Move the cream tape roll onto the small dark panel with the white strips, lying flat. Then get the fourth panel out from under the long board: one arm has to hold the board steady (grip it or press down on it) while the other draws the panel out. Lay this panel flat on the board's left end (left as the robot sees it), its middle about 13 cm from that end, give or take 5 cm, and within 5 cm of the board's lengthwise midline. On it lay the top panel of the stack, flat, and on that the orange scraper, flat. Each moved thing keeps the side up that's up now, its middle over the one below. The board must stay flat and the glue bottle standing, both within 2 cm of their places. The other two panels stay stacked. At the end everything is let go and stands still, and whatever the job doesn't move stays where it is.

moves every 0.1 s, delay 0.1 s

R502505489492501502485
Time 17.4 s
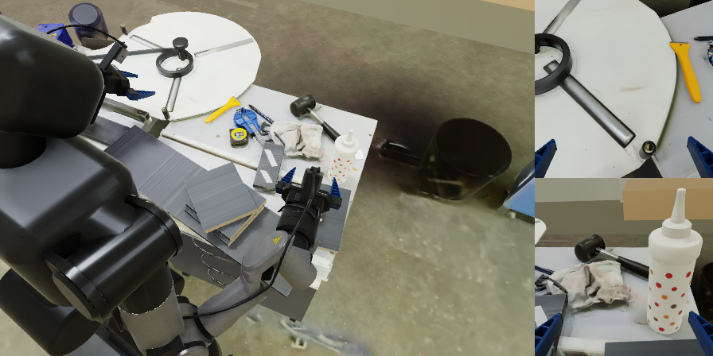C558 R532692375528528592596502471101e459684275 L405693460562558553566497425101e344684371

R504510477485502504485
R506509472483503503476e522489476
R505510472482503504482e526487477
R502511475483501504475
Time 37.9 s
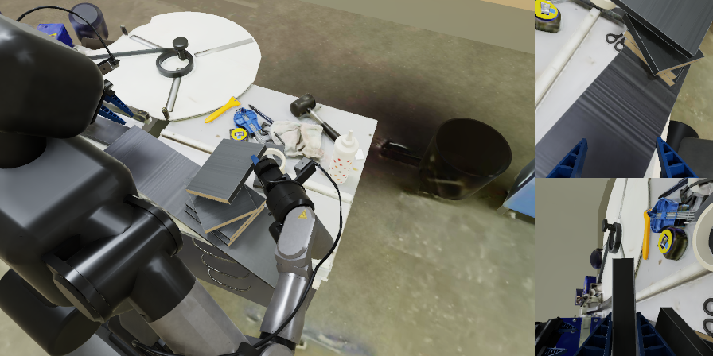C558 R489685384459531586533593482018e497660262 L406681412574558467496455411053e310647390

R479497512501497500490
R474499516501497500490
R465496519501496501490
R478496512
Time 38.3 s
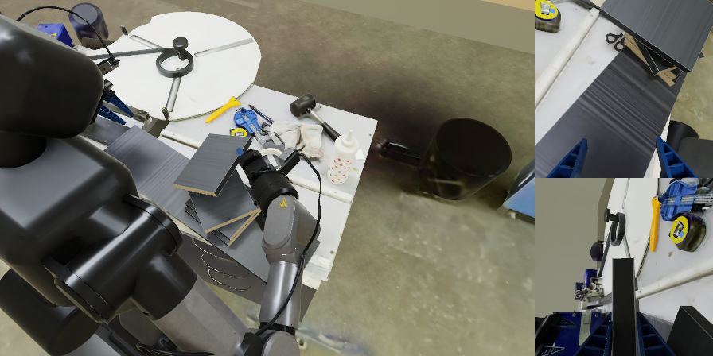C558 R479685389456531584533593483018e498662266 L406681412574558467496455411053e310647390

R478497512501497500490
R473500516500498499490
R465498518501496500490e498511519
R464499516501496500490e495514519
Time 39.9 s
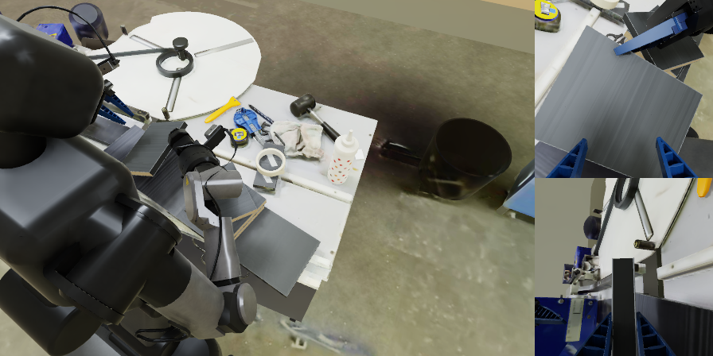C558 R431694409453536581542590484018e475683289 L406681412574558467495455411053e310647390

R466510509499499500490e464510510
R469513508e466508508
R480515506
R490518503
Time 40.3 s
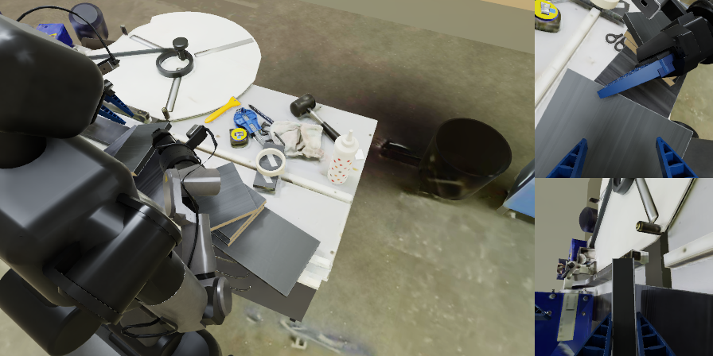C558 R420700412453537580542589484018e465686292 L406681412574558467495455411053e310647390

R495512501499500498514
R495504500499500497506
R498509499497500493507e499500505
R500516499496500489500e498500507
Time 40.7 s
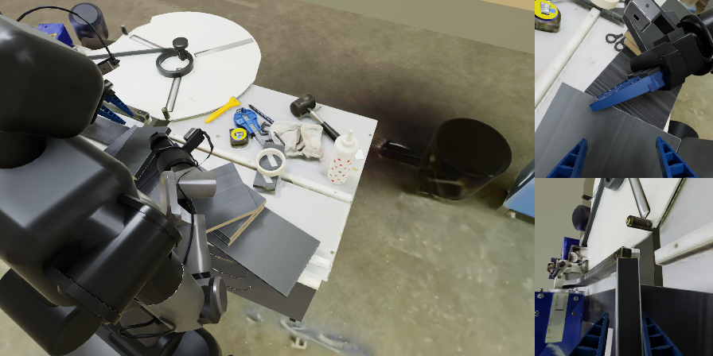C558 R420706412456542580547586480025e462686293 L406681412574558467495455411053e310647390

R499518500496499487508
R497519500495499487507
R495516501496499489509
R494512502497499491506
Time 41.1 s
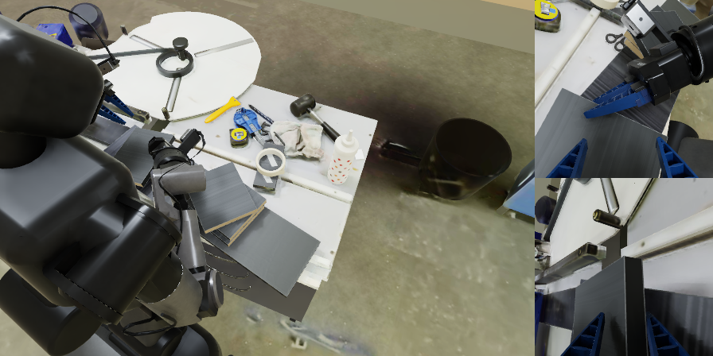C558 R420714412465555576563574475036e461686296 L406681412574558467495455411053e310647390

R503506498498499496500
R512500495
R516478489
R512457484
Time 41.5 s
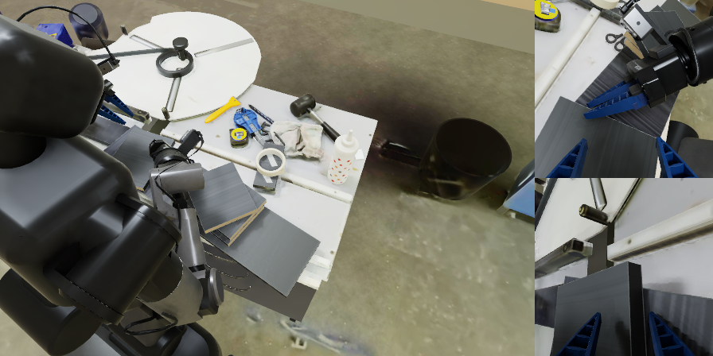C558 R424713409467558574566571474039e461686296 L406681412574558467495455411053e310647390

R508446482
R508447482e502500505
R505468491e499500505
R501488499
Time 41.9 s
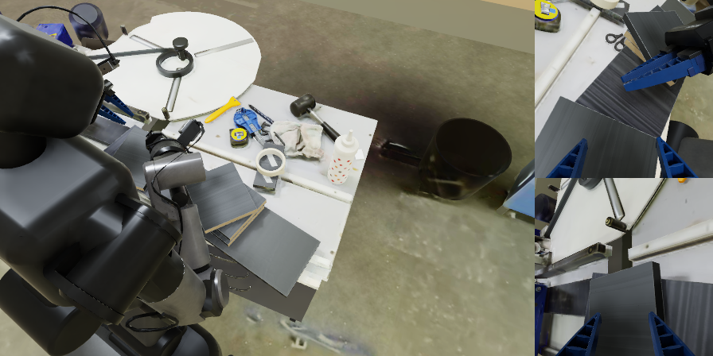C558 R427694403467557575566571475039e464686296 L406681412574558467495455411053e310647390

hold
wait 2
R513496497501499499500 L509504496496500500495
R527491494502498498500 L517508493491500501495
R535489494502499497500 L521509493489500501500e511498516
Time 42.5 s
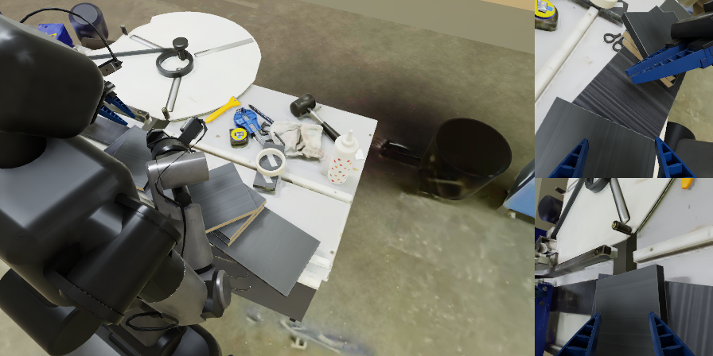C558 R432692401466557575567571477039e467685295 L409683410574557463496449414049e312648392

R535488495502499497500 L521509493490500500500e512497516
R536488495502499497500 L520510492490501502500
R536489495502499497500 L520509492489501502500
R535489494502499497500 L521508492489501501495
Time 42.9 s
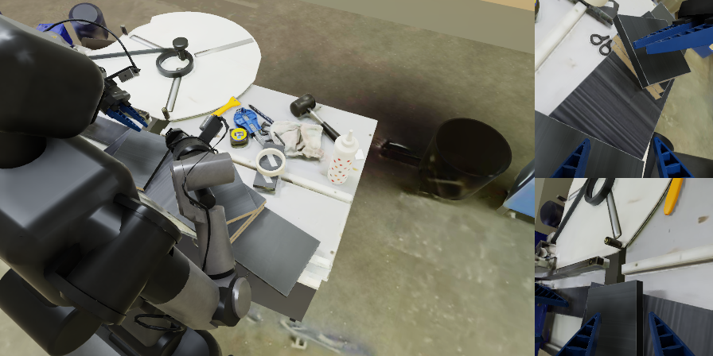C558 R445688398466556575569569480039e478682292 L417688408573552455497437423049e318649398

R536489494502499497500 L521509491489501502495
R535489494502499497500e531484487 L521508491489501502500e519503514
R535490493502500497500e530482483 L521509492489501503500e521501515
R536492491502500496500 L520510493490502504500
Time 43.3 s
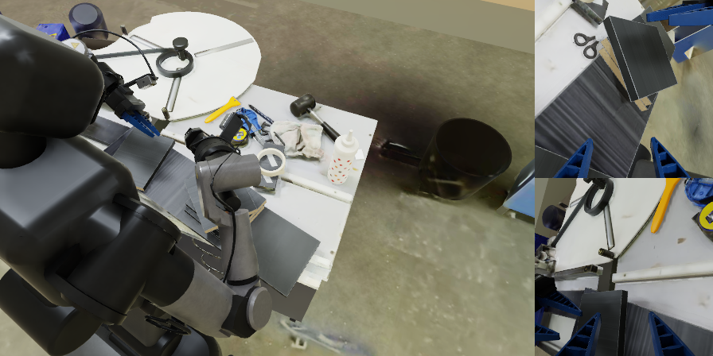C558 R458683395466555577572568484039e487677287 L425692404571546446500425434044e327653402

R535493491502500497500 L521508491490502503500
R536494490502501498500 L521508491489502503495
R536495489502502497500 L521509491489502504495
R535496488502502497500 L521508492489502504500e528501512
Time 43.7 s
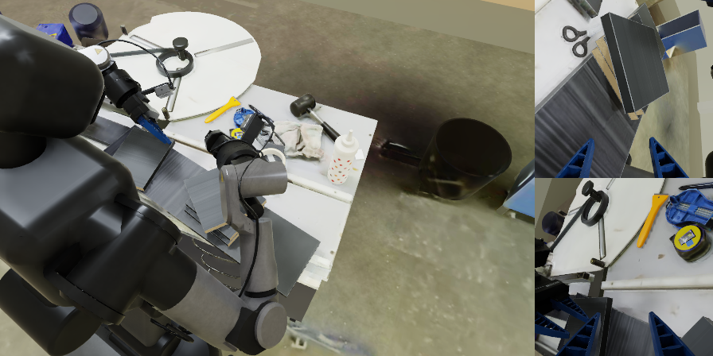C558 R472679391468553579574565486039e493672280 L433696401567541438503415447040e338656406

R534496487502502498500 L521508492489503504500e530499512
R535497486502503498500 L521510492490503505500
R532497487502503498500 L519508491491503505500
R520499492 L512504495494502503500
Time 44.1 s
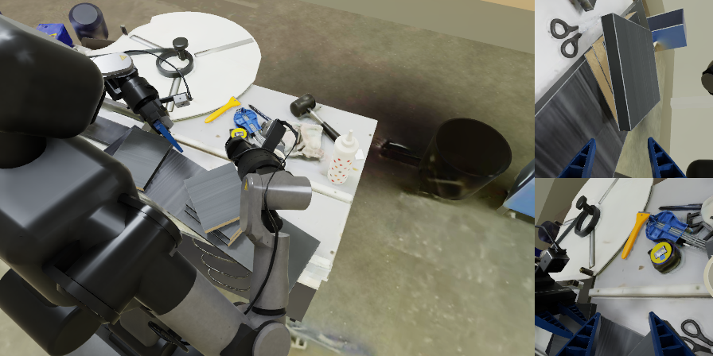C558 R485677386471551581576564487039e495668273 L441700398562536430508409460040e349658409

R516500493500501499500 L511502496495501502500
R516499493501501498500 L511503496495501503500e518494506
R517499493 L510503495496502503500e518492507
R513499494 L507504498497502503500
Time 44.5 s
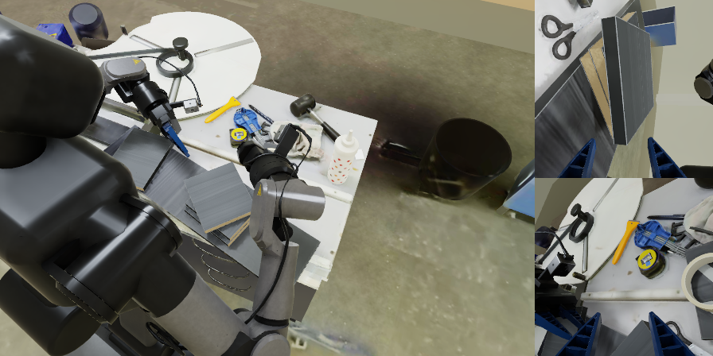C558 R491676383473550582577563486039e495667269 L445702396560533427511406466040e357658411

R511500495501501499500 L507502497497502502500
R509500496 L506501497
R507500497 L505500497498501501500
R506500497 L504501498e508494504
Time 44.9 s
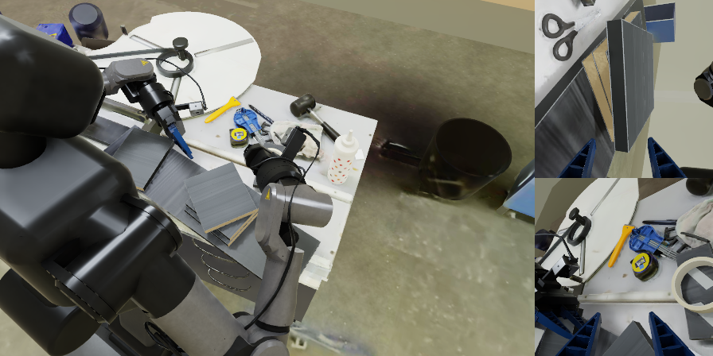C558 R495676382474550583577562487039e495666268 L447703396558532425513406470040e361657411

R506501497500501499500 L504500498498501501500e508493505
R506501497 L503502499
R506500498 L504501498498501501500
R504500499 L503500498
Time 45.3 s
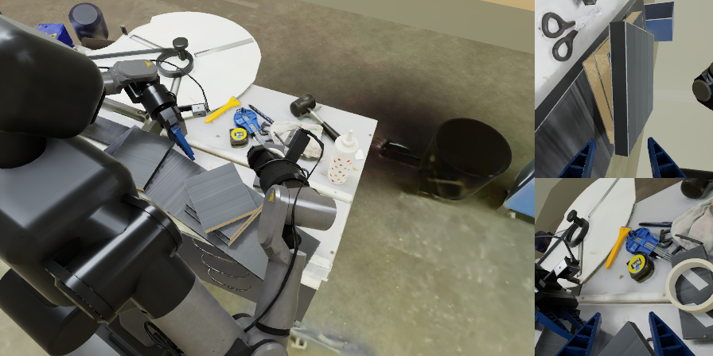C558 R497676381475550583578562486039e495666267 L448704395557531424514405472040e364656412

L502499499
hold
L500498499
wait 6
L506505487
L512510474501499500500
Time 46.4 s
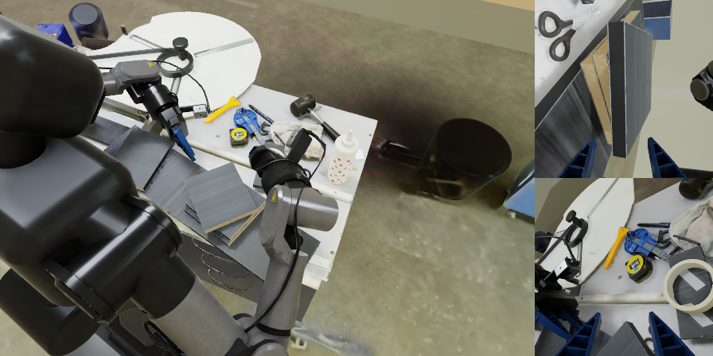C558 R497676381476550583578561486039e495666267 L450703393557530424514405472040e365657412

L509511475
L509509477499499500500
L513510475
L513509474
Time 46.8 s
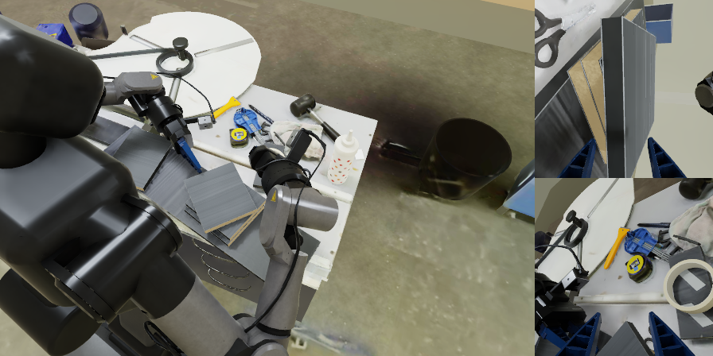C558 R497676381476550583578561486039e495666267 L455707383558530424514405473040e363660410

L512507480
L507503489500500500460
L502501496500500500460
L500500499500500500475
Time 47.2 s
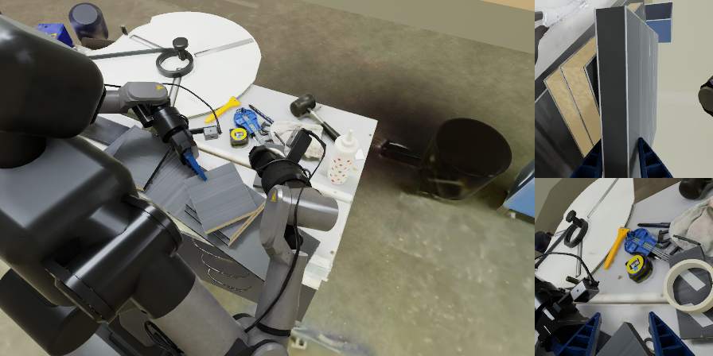C558 R497676381476550583578561486039e495666267 L458708378558530424514405473024e364662408

L500501500500499500477
L500491500500499500477
L501481500500500500477
L499467504499500499490
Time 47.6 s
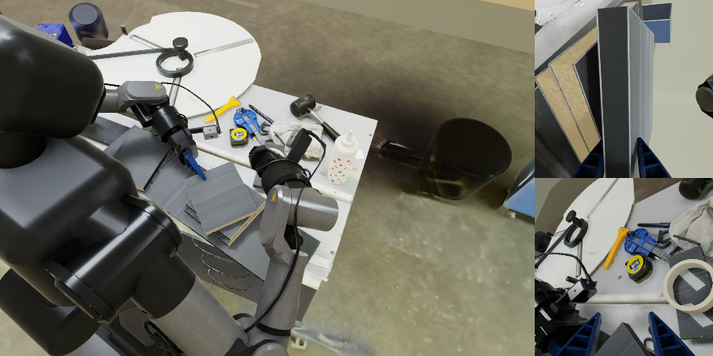C558 R497676381476550583578561486039e495666267 L458705377558530424514405473022e362660409

L497457508497499498479
L498473507498499499482
L500491502500500499483
L501498499500500499483
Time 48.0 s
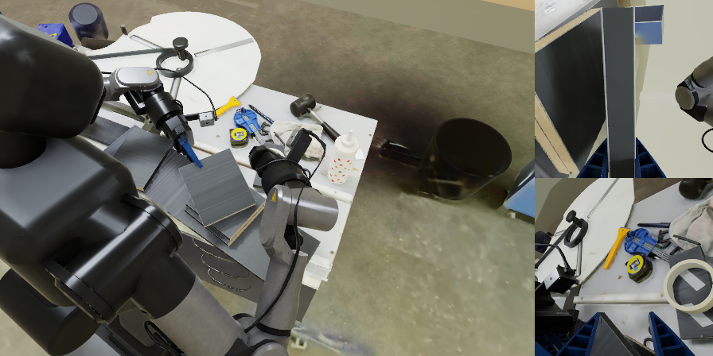C558 R497676381476550583578561486039e495666267 L457694379558528424513404475017e358656412

L501499500500500500483
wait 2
L487497503501494500490
L472496507501488500490
L471498507501488501490
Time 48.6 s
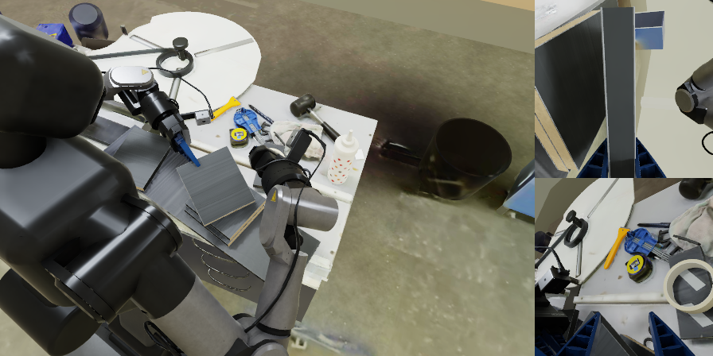C558 R497676381476550583578561486039e495666267 L451693381565529429515404475017e350655411

L472497505500488501490
L469495506501486501490
L472498506501488501490
L472497505500489501490e460488481
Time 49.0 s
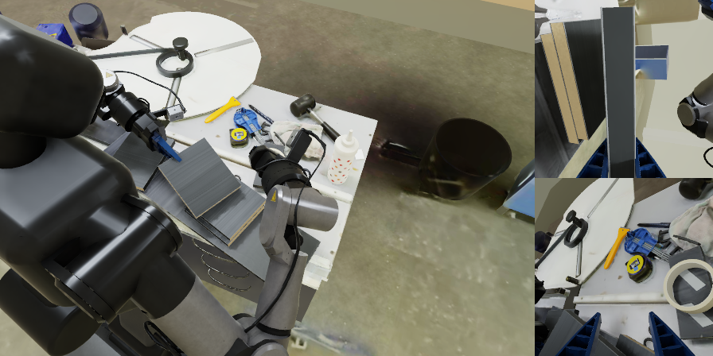C558 R497676381476550583578561486039e495666267 L440692384576531442521405476017e329649406

L468496507500486501490
L472498506501488501490
L472498506500489502490
L469496507500486501490
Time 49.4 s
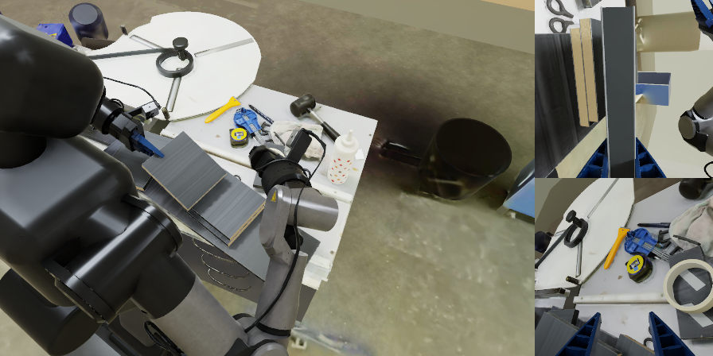C558 R497676381476550583578561486039e495666267 L428691387584533457526406479017e314642397

L472499506500488502490
L471499505500489502490
L468497509501488502490
L471500507500489503490
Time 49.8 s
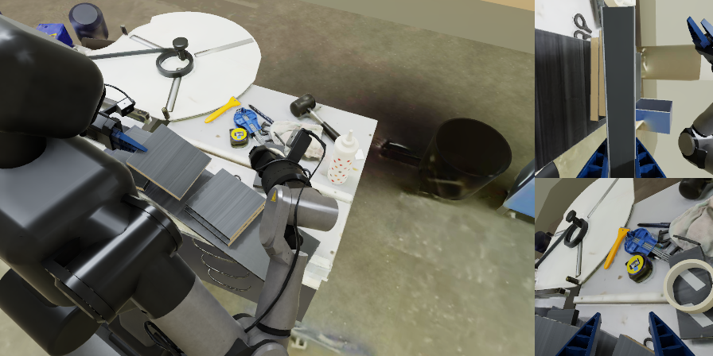C558 R497676381476550583578561486039e495666267 L416689390590535473531407483017e303632387

L472500509500491503490e485483475
L469499512501493503490e487484474
L471499512501494503490
L471501515501495503490
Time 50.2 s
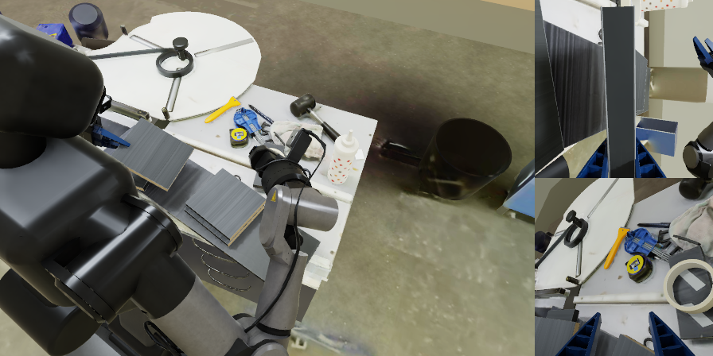C558 R497676381476550583578561486039e495666267 L404689395590539483537408485017e297624378

L469501517501497504490
L468501519501497505490
L470504519502499505490
L470507520502500505490
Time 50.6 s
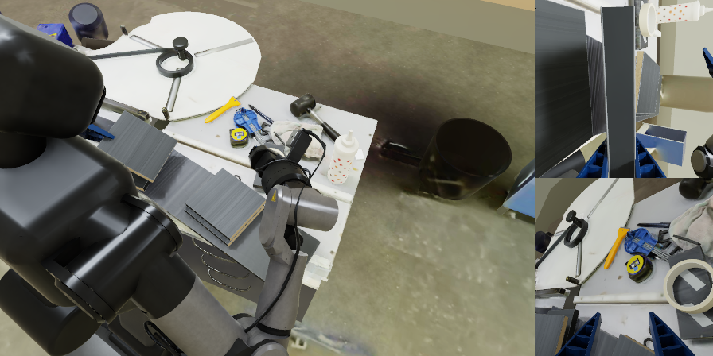C558 R497676381476550583578561486039e495666267 L392690402588545487543411485017e296619374

L482505512
L493509505e499509498
L497515501e500515500
L499512502500499501514
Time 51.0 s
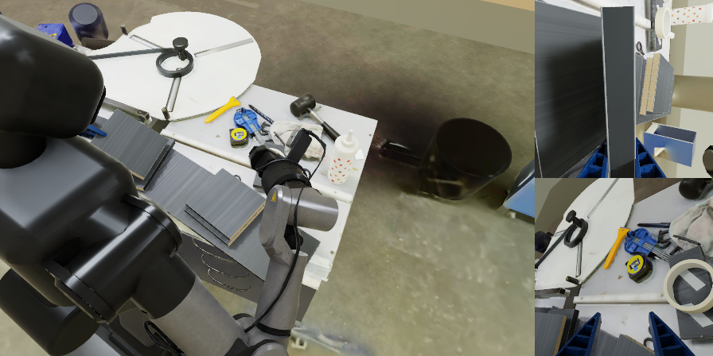C558 R497676381476550583578561486039e495666267 L386695406587548487546412484017e296619375

L500506500501500502506
L496517501503500506510
L492529502503500509500
L496533500503500511512
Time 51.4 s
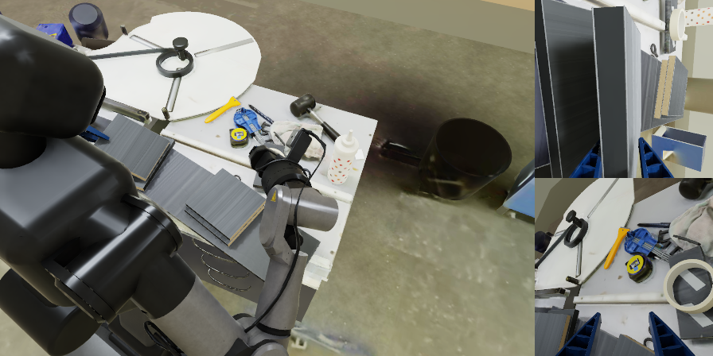C558 R497676381476550583578561486039e495666267 L385702406583554489552417482029e297620377

L500534500504500512510
L504527497503501509513
L506522497503501507509
L495508502502501504505
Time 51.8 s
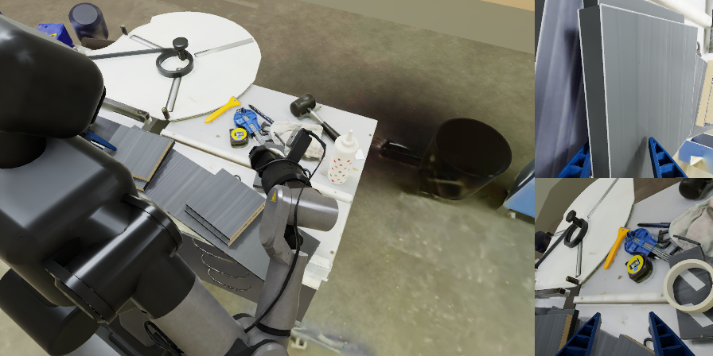C558 R497676381476550583578561486039e495666267 L386714406574567492564426478045e299619382

L483496505
L489482519503500504500e501482501
L503470528505501507500e509468514
L511464532507504507500
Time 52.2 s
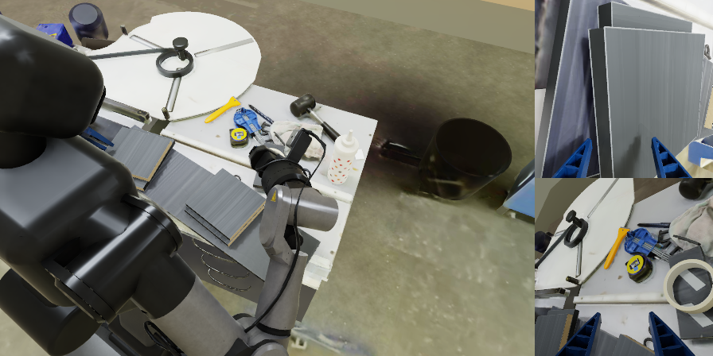C558 R497676381476550583578561486039e495666267 L383707413571571494567430474046e300613384

L510465531506504508500
L505480517503502505500
L501495504
L498502498
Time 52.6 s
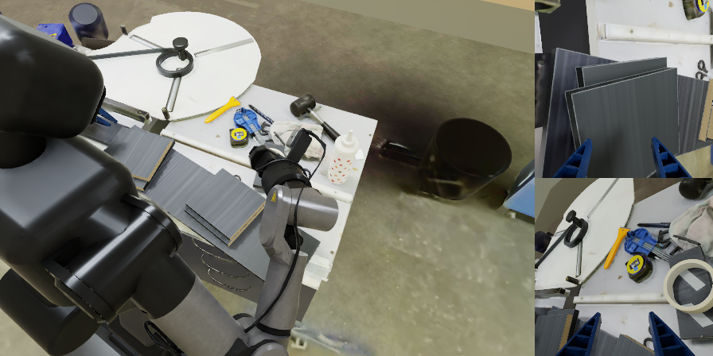C558 R497676381476550583578561486039e495666267 L386697421566575495571436469046e304605389

hold
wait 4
L501500502e500500500
L503498506502499498500e499502499
L506495512504498496500e498504498
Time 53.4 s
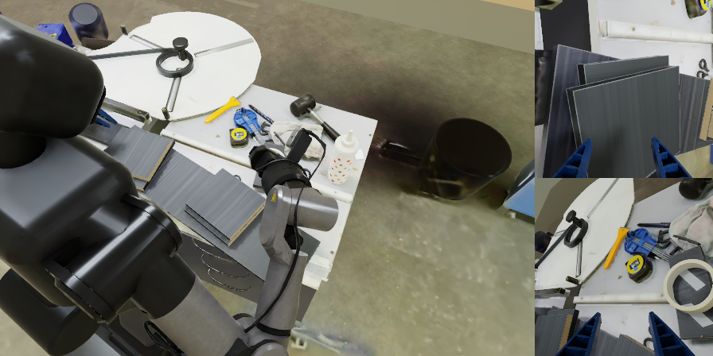C558 R497676381476550583578561486039e495666267 L387697422566575496570436469046e303605388

L509493518506496494500e497506497
L512490524508495492500e497508497
L513489528508494491500e497511498
L514487532509492491500e497514498
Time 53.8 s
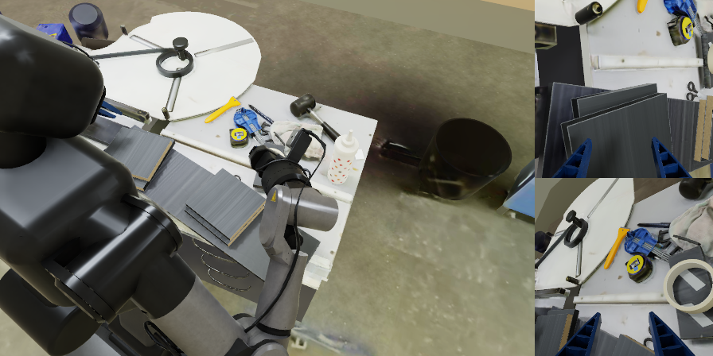C558 R497676381476550583578561486039e495666267 L391694431574567508566432467046e302609388

L516486536510491490500e497517499
L517486537511491489500e498520501
L516487538511491490500e500522502
L516488538510490491500e502524504
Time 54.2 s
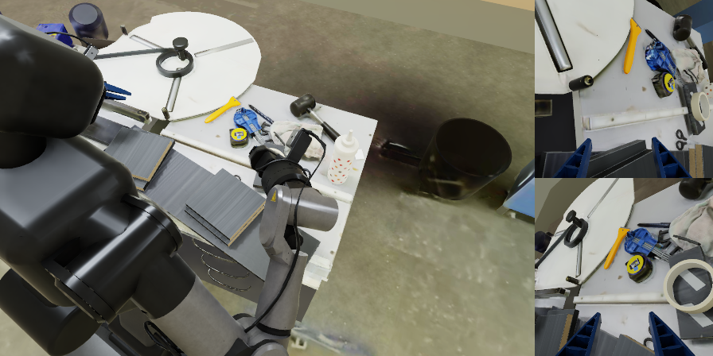C558 R497676381476550583578561486039e495666267 L397689446580553528560429464046e302616388

L518490538509490492500e504526507
L520494535508490493500e508527510
L522498532508491494500e511527513
L526503527506492496500e515526516
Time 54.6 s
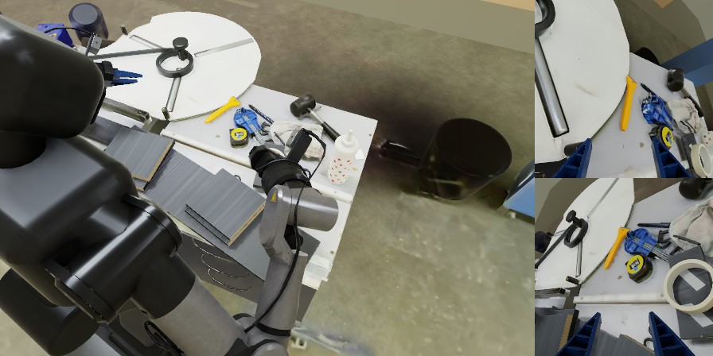C558 R497676381476550583578561486039e495666267 L404686461579541546559428463046e305627392

L530508523504494499500e519523520
L534511517504496502500e523522522
L537515511502498504500e526522522
L541519503501500506500e529519523
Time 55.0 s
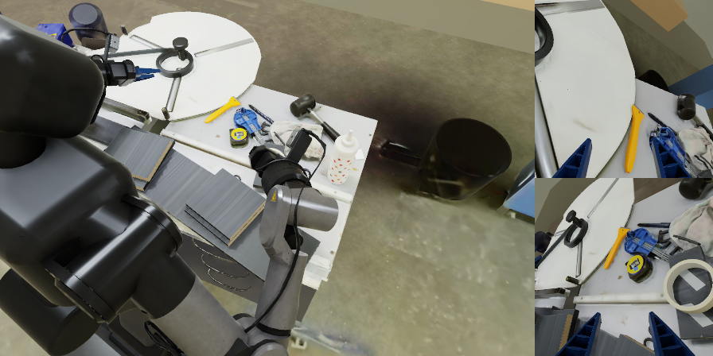C558 R497676381476550583578561486039e495666267 L417692469574540554564432464046e314636400

L543519498501502508500e533514524
L545520492502505511500e535509525
L543519489502507513500e537505524
L540518485503508514500e537500523
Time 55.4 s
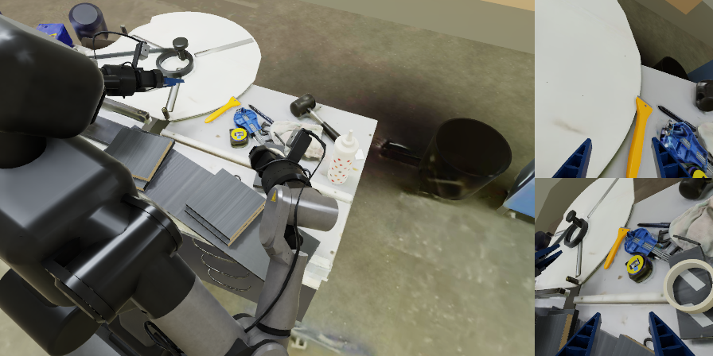C558 R497676381476550583578561486039e495666267 L434701466569551551572444458046e327640409

L535517483504509516500e537496521
L531515482504511517500e537493519
L526512484505510517500e536490516
L520510487506510517500e534488514
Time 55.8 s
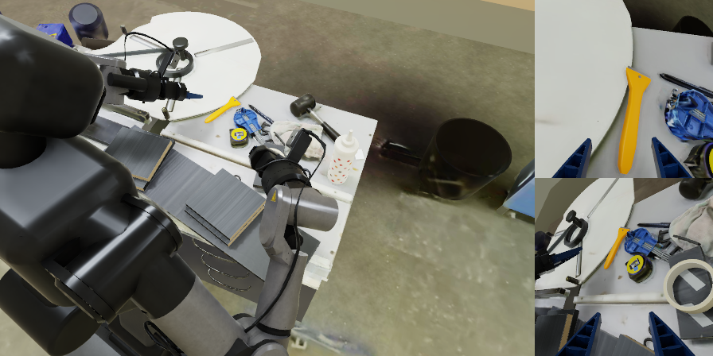C558 R497676381476550583578561486039e495666267 L446709460561564546577466446046e341638417

L515508488506510516500e530487511
L510505492506509515500e527487509
L506504493506509514500e524487507
L504502496505507512500e520488505
